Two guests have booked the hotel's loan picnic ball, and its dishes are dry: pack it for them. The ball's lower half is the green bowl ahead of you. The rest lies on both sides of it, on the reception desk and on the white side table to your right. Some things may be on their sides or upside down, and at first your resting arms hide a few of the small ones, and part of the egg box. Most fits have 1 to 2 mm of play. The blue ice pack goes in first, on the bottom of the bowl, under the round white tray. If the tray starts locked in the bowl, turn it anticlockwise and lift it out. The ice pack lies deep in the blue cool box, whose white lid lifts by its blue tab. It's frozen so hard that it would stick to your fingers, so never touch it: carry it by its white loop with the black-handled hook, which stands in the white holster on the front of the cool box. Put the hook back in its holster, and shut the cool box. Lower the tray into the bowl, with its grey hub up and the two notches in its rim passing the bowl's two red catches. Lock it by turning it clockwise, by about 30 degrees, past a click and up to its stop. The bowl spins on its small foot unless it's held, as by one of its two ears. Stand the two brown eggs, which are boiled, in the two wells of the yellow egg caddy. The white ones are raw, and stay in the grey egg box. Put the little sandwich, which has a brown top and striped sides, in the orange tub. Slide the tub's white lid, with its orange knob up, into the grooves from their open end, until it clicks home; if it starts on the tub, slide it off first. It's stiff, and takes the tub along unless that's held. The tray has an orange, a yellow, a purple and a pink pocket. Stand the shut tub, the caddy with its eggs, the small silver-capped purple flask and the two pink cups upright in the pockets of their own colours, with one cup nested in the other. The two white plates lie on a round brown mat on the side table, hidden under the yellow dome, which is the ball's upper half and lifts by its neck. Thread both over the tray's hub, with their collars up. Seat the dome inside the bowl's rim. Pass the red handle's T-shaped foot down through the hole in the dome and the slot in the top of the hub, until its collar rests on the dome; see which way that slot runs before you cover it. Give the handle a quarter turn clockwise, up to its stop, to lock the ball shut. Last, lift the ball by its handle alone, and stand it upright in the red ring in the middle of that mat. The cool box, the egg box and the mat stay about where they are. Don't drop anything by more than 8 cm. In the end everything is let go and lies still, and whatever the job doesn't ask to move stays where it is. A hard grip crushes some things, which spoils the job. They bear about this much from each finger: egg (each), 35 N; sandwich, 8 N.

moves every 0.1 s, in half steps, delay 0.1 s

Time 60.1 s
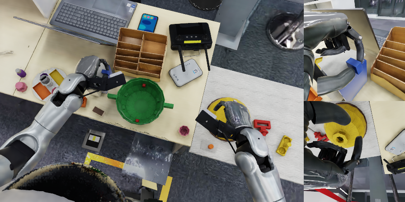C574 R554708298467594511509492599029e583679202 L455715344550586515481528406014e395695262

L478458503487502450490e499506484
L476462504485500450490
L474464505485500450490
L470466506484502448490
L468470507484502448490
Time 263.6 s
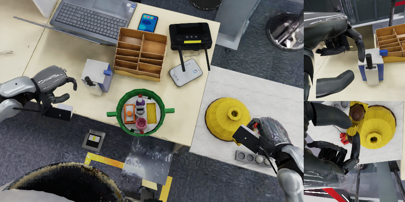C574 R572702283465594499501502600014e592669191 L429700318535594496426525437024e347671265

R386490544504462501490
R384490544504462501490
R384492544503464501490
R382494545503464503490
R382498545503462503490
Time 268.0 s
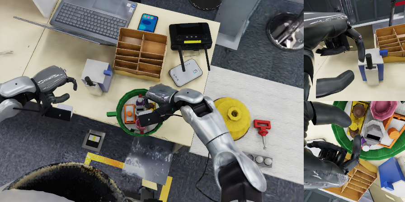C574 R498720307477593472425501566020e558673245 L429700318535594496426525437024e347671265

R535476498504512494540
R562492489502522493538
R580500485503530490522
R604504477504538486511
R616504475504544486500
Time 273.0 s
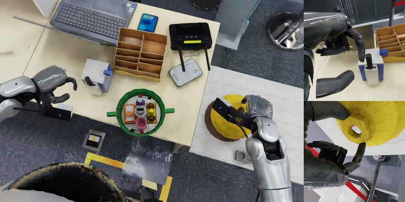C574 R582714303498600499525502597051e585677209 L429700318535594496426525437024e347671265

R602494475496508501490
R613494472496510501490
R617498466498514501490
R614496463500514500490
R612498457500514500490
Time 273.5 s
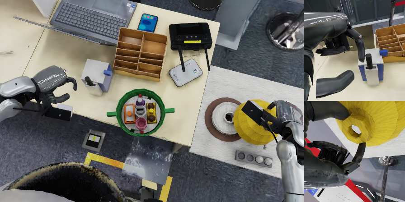C574 R605714296495600497532504595051e591671206 L429700318535594496426525437024e347671265

R613500453501514497490
R610500449502514495490
R609500448502514495490
R601520448502514495490
R595538450502514493490
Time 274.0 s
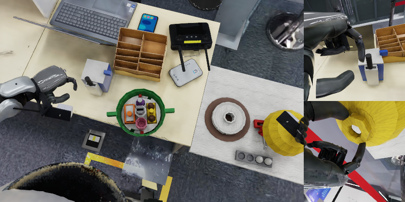C574 R632715285497600500543501590051e596666202 L429700318535594496426525437024e347671265

R564554465502510495490
R538560481503506497490
R513550494
R501536502
R498516505
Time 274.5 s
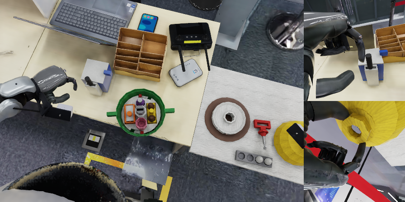C574 R645728278501600501548498588051e594667207 L429700318535594496426525437024e347671265

R497504503
hold
hold
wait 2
R500500500501500502520
R500498500501500502520
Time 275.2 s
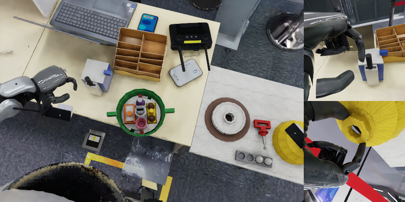C574 R644729278500600502548498588051e594667208 L429700318535594496426525437024e347671265

R503496501500500500516
R503494501500500500505
R502476499
R499458498
R499458496
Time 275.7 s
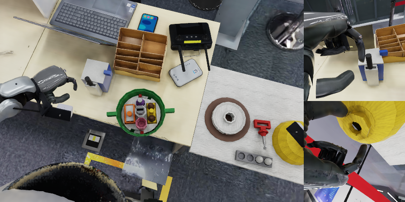C574 R644724279500600502548498587062e595667206 L429700318535594496426525437024e347671265

R494466496
R477482502497496499500
R466498505
R435514514498492501500
R408522521501490502500
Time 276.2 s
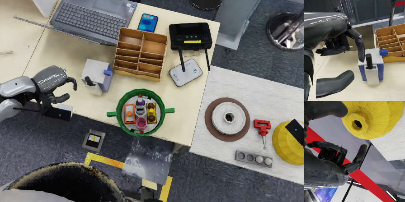C574 R639719280501600501547498588062e595667200 L429700318535594496426525437024e347671265

R388530524499488503500
R380534527499486503500
R379532529499486503500
R379530529499488503500
R379528529498486501500
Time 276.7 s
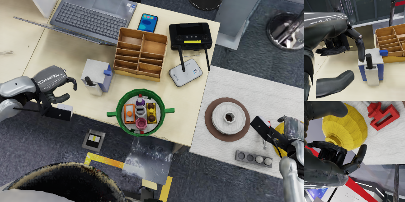C574 R611726287501600501538499593062e589674198 L429700318535594496426525437024e347671265

R380530531498486501500
R381528530499488503500
R382524532501488504500
R408518528501490502500
R433512521501492502500
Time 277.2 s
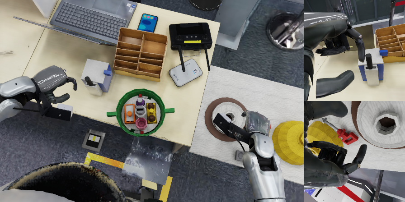C574 R581733295500600500527500596062e580682202 L429700318535594496426525437024e347671265

R466504512
R487502505
hold
hold
R503508514
R507518527
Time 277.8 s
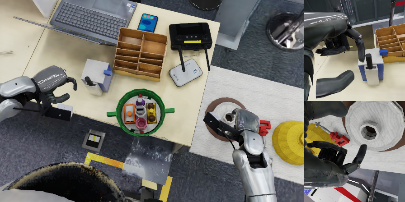C574 R577734296500600500525500597062e577683205 L429700318535594496426525437024e347671265

R507520533
R505520534500498500500
R502522525
R501524516
R498526507
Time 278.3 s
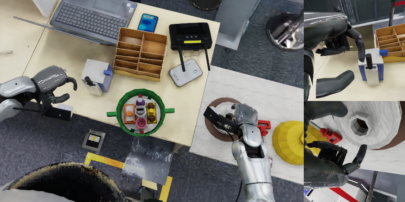C574 R579740303500600500525500597062e575684213 L429700318535594496426525437024e347671265

R499526503
R498516501
R498506501
hold
hold
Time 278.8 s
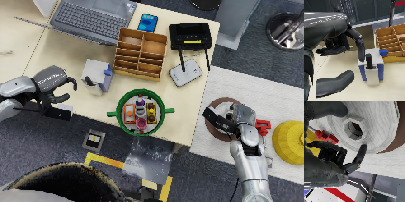C574 R578743303500600500525500597062e573684215 L429700318535594496426525437024e347671265

hold
hold
R500500500500498500460
R500500500500498500460
R502500499500500500460
R502500499500500500460
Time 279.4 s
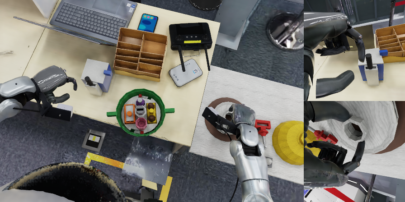C574 R578743303500600500524500597045e573684215 L429700318535594496426525437024e347671265

R502500499500500500460
R502500499500500500460
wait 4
R500482500
R500466500
R487460500502496499490
R477464500500492500490
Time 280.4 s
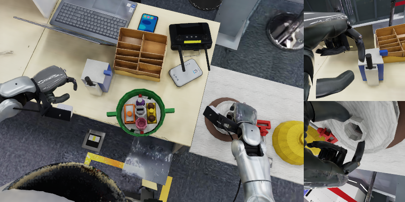C574 R578739304500600500523500597045e574683214 L429700318535594496426525437024e347671265

R449460501500482500490
R427456502500474500490
R406448503500468500490
R398442504501464502490
R394436507503462501490
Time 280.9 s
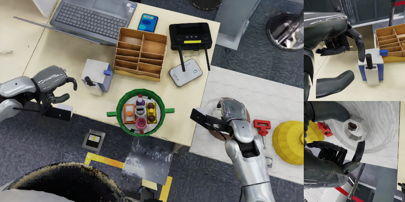C574 R558727304499600499499501600045e576682213 L429700318535594496426525437024e347671265

R394436507503462501490
R389440509503462501490
R384446508503460501490
R378458508503458501490
R377466511503458501490
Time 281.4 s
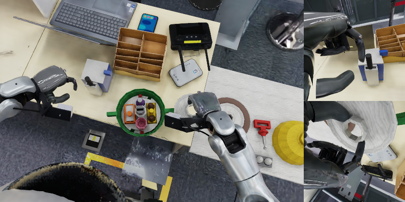C574 R531714304500600499465501594045e573681222 L429700318535594496426525437024e347671265

R374476510503458501490
R374484510503458501490
R376488509501458502490
R378486508501460502490
R401488509503468501490
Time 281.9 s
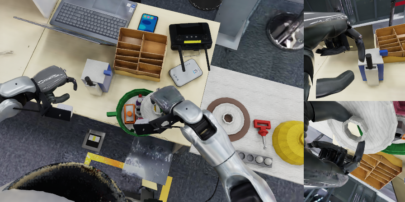C574 R503712305499600498436501577045e564679235 L429700318535594496426525437024e347671265

R422490506503474501490
R453508504503484501490
R472522503501492502490
R489518499
R493504498
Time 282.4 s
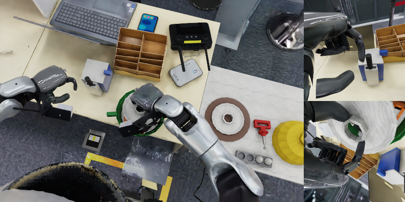C574 R490714307499600499424500566045e556677242 L429700318535594496426525437024e347671265

R496500499
R496500499
hold
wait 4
R500508500
R500516500
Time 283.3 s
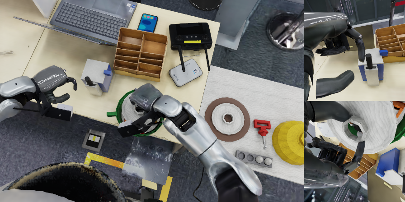C574 R489714307498600499424500565045e555677242 L429700318535594496426525437024e347671265

R499524498500502500490
R499524498
R499524498
R500522500
R499520498
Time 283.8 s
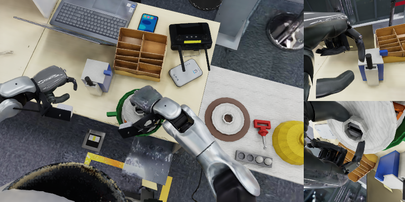C574 R489720307498600499425499566045e554678242 L429700318535594496426525437024e347671265

R499520498
R500514500
R500506500
hold
hold
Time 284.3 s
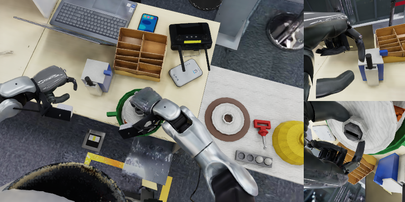C574 R489723307498600499425499566045e553679241 L429700318535594496426525437024e347671265

hold
R502500499499500498518
R502498499499500498518
R500496500500500500516
R501494502502500499506
R503476501
R503460501
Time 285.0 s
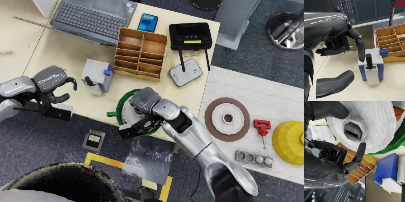C574 R489721306499600499424500565054e555678241 L429700318535594496426525437024e347671265

R517454500501502502509
R530460496501502502509
R564466489500502500506
R587466483501504497500
R612488482501518497500
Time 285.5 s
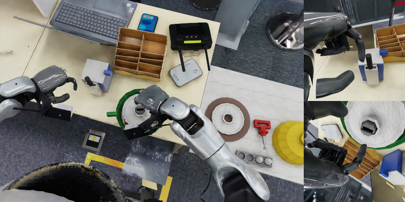C574 R499710304498600500425499566060e563678237 L429700318535594496426525437024e347671265

R622508481499530498500
R626534480497540499500
R623544483497546499500
R618554480497548497500
R617554483497550499500
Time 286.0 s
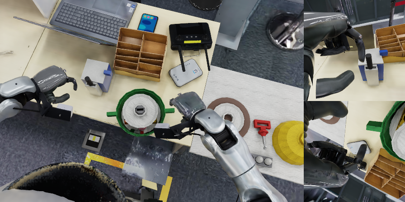C574 R529717301499600501453499588060e576679221 L429700318535594496426525437024e347671265

R614554482497550499500
R616554481497550499500
R612554482497548499500
R615554484496550499500
R611552485498550501500
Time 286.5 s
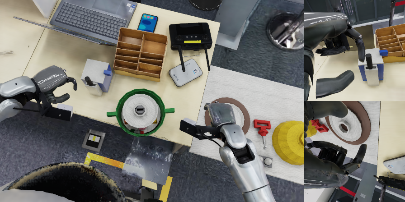C574 R558729299500600501497499600060e579682209 L429700318535594496426525437025e347671265

R609550484498548501500
R582540486498536501500e497502491
R558528491498526501500
R528512497497512499500
R508502499
